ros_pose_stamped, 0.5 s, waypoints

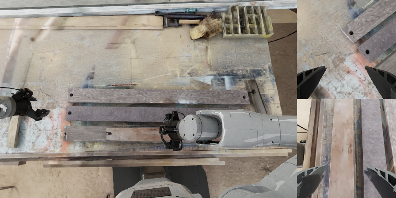R 220 -71 90, 5 40 -91, 99 -11 1, 79. L 378 457 123, 22 -17 -96, -69 -72 -3, 78. Camera 169 -16 911, 24 1 -97, -9 -100 -3
right_pose: {position: {x: 0.2201, y: -0.0711, z: 0.0903}, orientation: {x: -0.727, y: -0.654, z: -0.158, w: 0.136}}
right_gripper: {position: 0.0788}
left_pose: {position: {x: 0.3782, y: 0.4568, z: 0.1227}, orientation: {x: 0.918, y: -0.372, z: 0.133, w: 0.036}}
left_gripper: {position: 0.0779}

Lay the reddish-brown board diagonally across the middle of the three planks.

right_pose: {position: {x: 0.2107, y: -0.0596, z: 0.0855}, orientation: {x: -0.727, y: -0.654, z: -0.157, w: 0.138}}
left_pose: {position: {x: 0.3754, y: 0.4706, z: 0.1222}, orientation: {x: 0.927, y: -0.348, z: 0.136, w: 0.034}}
left_gripper: {position: 0.0788}
